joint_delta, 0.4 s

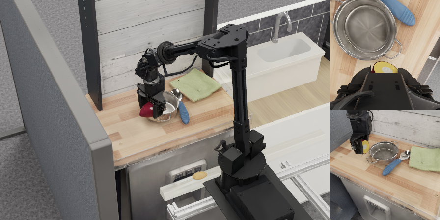R joints 20 9 27 0 54 89, 273 95 65, -1 0 -100, -95 -32 1, 43. Camera -697 520 1002, 68 -32 -66, -43 -90 0

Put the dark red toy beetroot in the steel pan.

R423522440500526437457
